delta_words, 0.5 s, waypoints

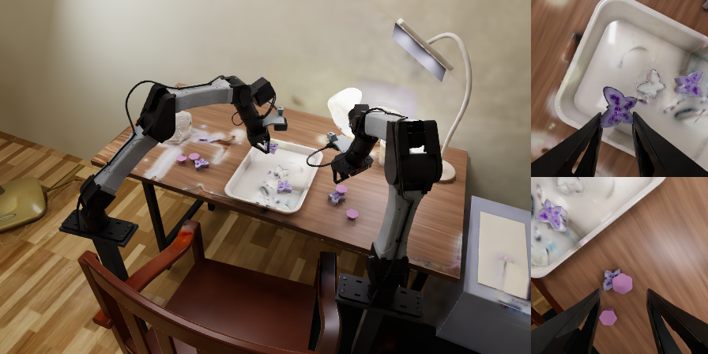R 250 783 899, -16 96 23, 83 0 56, 59. L 14 796 1061, 39 92 5, 11 1 -99, 42. Camera 872, 1 66 75, 100 -2 0

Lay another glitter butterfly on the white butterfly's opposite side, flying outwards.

R right 0 tipaway 0 open 1 L right 24 down 8 away 6 ccw 8 tipright 4 close 10
